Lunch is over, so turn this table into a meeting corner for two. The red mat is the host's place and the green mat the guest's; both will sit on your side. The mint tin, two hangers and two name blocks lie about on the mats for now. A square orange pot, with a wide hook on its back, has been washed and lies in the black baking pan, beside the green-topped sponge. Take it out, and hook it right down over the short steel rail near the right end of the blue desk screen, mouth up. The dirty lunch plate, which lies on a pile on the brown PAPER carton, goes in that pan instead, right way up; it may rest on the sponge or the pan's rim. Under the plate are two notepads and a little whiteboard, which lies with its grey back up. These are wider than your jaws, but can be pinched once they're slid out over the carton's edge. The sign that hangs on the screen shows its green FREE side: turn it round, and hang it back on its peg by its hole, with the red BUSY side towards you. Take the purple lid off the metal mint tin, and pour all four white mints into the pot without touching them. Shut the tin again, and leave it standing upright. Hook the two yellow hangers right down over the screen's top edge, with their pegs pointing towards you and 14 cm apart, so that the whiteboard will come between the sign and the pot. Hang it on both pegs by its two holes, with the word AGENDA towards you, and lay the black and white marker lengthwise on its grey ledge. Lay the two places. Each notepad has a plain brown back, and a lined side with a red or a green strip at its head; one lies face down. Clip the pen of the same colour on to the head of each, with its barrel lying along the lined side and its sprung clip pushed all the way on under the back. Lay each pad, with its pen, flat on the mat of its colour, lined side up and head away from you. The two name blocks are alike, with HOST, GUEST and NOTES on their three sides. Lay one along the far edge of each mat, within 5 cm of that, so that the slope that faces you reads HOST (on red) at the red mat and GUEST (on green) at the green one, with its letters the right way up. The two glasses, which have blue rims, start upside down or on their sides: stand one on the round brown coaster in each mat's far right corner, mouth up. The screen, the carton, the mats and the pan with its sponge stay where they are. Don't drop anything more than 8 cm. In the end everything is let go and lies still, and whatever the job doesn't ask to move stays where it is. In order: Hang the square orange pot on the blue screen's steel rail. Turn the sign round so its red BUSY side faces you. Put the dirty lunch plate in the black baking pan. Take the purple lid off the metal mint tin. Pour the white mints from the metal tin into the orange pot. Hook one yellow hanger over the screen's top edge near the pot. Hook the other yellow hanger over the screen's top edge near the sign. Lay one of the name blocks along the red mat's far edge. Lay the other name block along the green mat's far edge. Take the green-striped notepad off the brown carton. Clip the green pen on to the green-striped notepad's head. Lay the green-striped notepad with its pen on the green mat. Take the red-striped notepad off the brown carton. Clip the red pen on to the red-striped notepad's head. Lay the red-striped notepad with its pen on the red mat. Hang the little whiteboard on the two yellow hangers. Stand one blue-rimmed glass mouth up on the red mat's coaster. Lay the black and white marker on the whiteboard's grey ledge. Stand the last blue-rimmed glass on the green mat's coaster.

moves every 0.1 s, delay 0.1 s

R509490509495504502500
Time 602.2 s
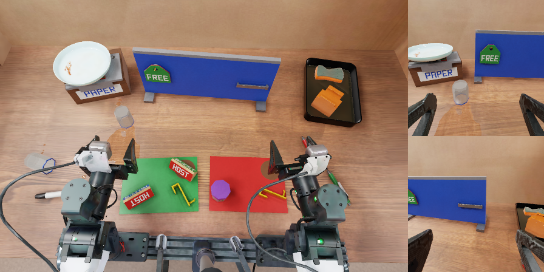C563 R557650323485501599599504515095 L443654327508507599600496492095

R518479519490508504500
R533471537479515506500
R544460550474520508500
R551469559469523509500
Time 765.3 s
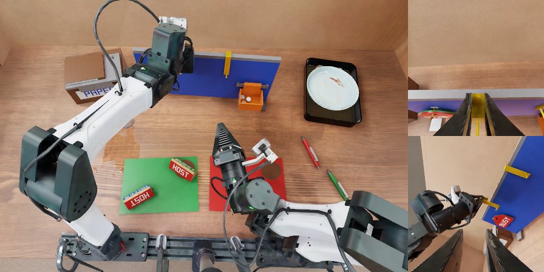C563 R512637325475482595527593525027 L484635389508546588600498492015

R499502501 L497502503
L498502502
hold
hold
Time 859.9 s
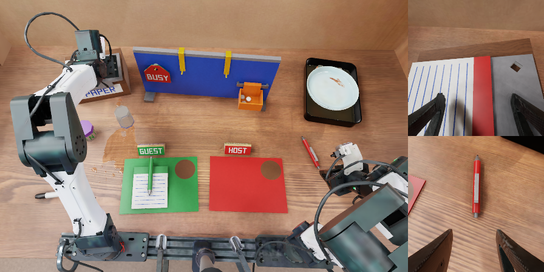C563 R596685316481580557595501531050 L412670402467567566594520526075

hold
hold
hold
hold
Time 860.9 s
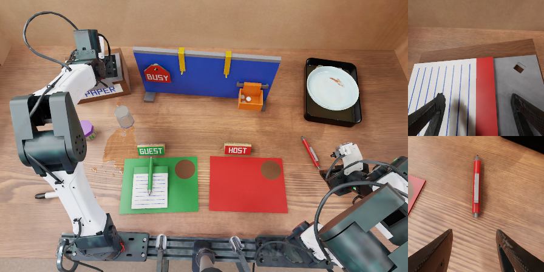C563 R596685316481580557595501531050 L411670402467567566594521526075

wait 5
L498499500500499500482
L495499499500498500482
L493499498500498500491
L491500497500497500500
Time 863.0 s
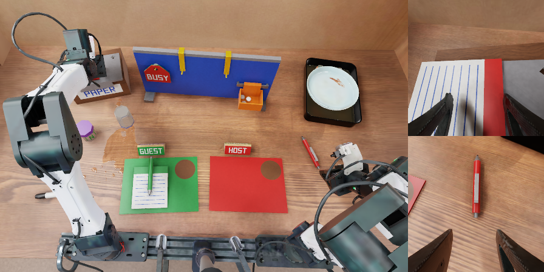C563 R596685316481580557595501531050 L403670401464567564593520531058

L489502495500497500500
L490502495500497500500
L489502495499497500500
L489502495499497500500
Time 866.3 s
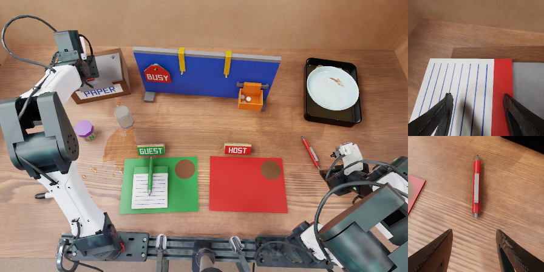C563 R596685316481580557595501531050 L397669399460567563591520536058

L520469496502503500500
L522463497504503500500
L511467488507498492500
L500470480510493484500
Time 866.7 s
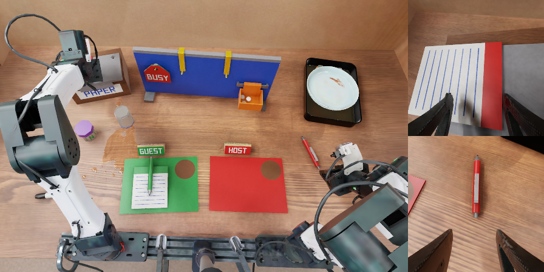C563 R596685316481580557595501531050 L403669393462573558592522533058

L491468480518488473500
L484464485526484465500
L484464488530482460500
L488464490532482457500
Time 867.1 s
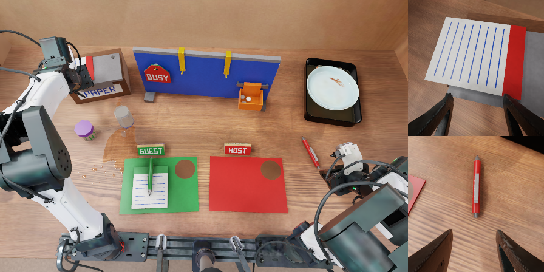C563 R596685316481580557595501531050 L395668382471576558586494551058

L492466492532483456500
L493467493531483455500
L493470494531484455500
L492472495531484455500
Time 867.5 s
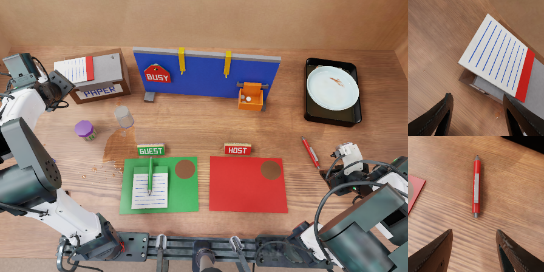C563 R596685316481580557595501531050 L388667375486571570559450563058

L492481496529484454500
L492489496527485454500
L489480501525487462500
L486473506522489469500
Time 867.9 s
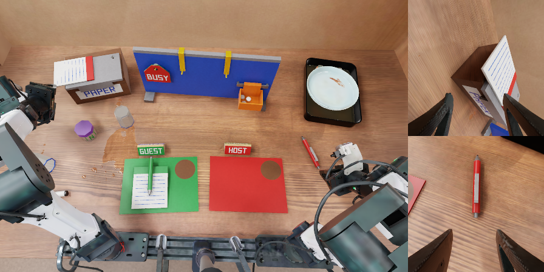C563 R596685316481580557595501531050 L381668370495557582518420557058

L492474509516495479500
L498479509511499487500
L501483509509502493500
L500483509508503497500
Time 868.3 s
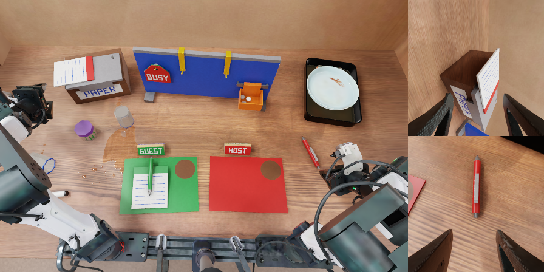C563 R596685316481580557595501531050 L379666371497551586500414551058

L500484508507503498500
L500485508506503499500
L499486507505503500500
L498488506504502501500
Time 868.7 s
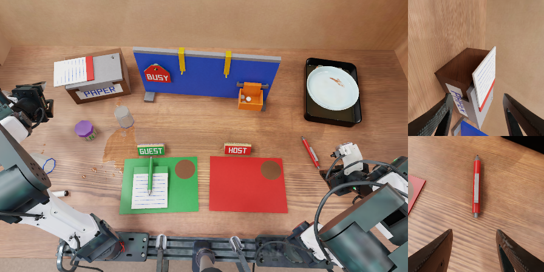C563 R596685316481580557595501531050 L380665371500548588498412548058

L497488505504501502500
L496489504503501502500
L497493503
L498496501
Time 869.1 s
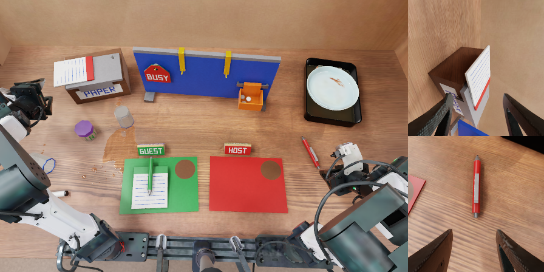C563 R596685316481580557595501531050 L379662373500545589500411545058

hold
L500502499
hold
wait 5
L500506501506501500472
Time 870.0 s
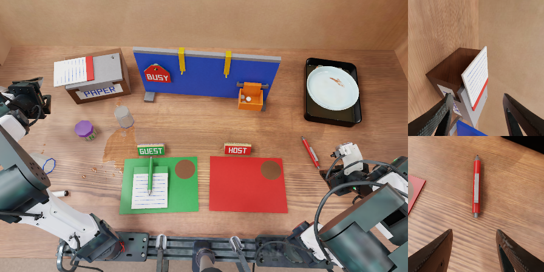C563 R596685316481580557595501531050 L379661373500545589500411545058

L500511501514503500472
L503523498520505497487
L508537495521508492500
L514532504520511490500
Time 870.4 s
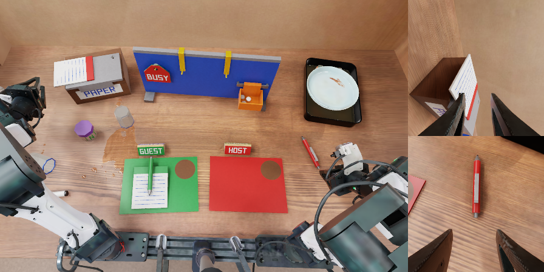C563 R596685316481580557595501531050 L375661376500518598511402518030

L519522514517512490500
L518515518510509490500
L511510520504504491500
L508508512500502492500
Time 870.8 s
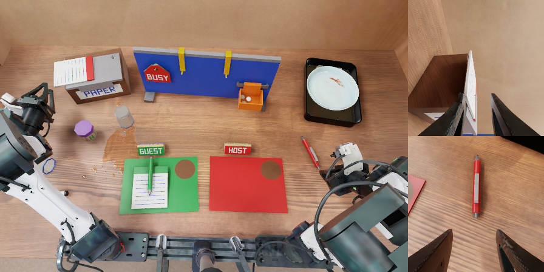C563 R596685316481580557595501531050 L378669379509505600505400504030

L505509501499500494500
L503507497499499496500
L504506498499500497500
L505505498499500497500
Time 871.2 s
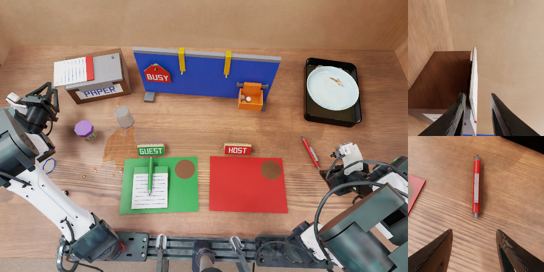C563 R596685316481580557595501531050 L378670380510505599502400505030

L505505499
L505505499
L505505499
L505505498
L503504498
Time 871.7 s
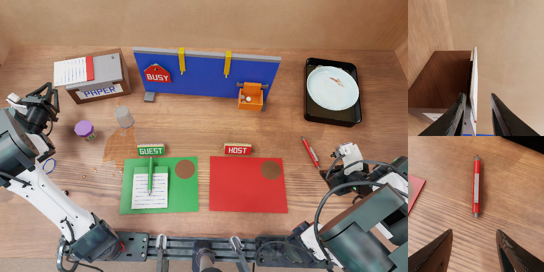C563 R596685316481580557595501531050 L379670380510505599501400505030

L501503499
hold
L500502504
L501503508499499499500
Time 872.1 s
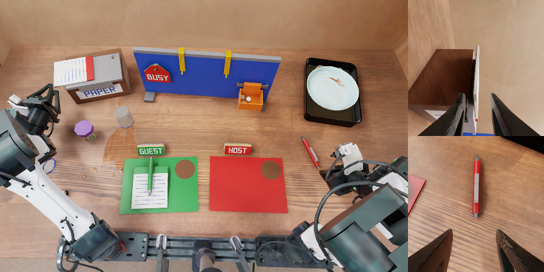C563 R596685316481580557595501531050 L379671380510506599500400506030

L501502512
L500499515
L498497516
L496494516
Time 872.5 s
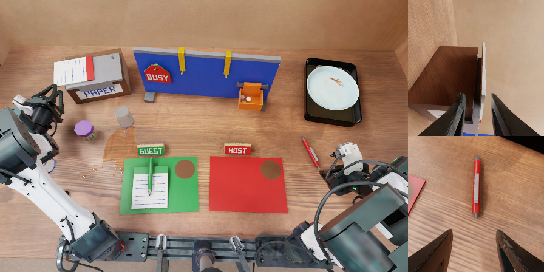C563 R596685316481580557595501531050 L381674382510507599498400507030

L496493514
L496492514
L496492514502499502500
L496491515502499502500
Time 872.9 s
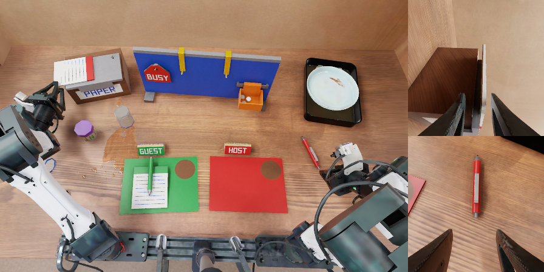C563 R596685316481580557595501531050 L381673385510507599498400507030

L496492512
L496492509
L496493507
L496494507
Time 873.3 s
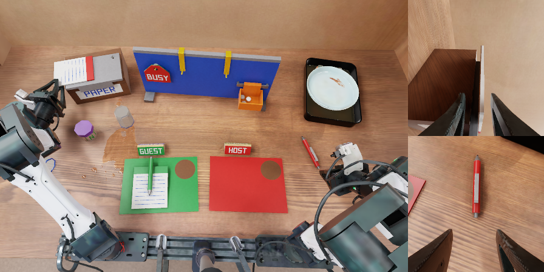C563 R596685316481580557595501531050 L381673386510506599499400506030

L496494507
L497494505
L499497503
L500499501
